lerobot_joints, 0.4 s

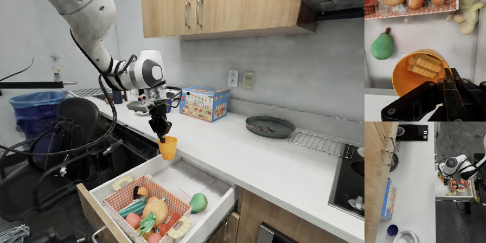R joints 17 23 5 -110 -12 129 29, 574 194 271, -1 -15 -99, -1 99 -15, 5. Camera 175 -341 616, 65 67 -37, 72 -70 0
{"j1.pos": 16.8, "j2.pos": 22.9, "j3.pos": 4.6, "j4.pos": -110.3, "j5.pos": -12.2, "j6.pos": 128.7, "j7.pos": 29.1, "grip.pos": 5}

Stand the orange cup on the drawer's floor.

{"j1.pos": 13.5, "j2.pos": 26.7, "j3.pos": 2.1, "j4.pos": -119.2, "j5.pos": -14.7, "j6.pos": 143.2, "j7.pos": 25.6, "grip.pos": 0}
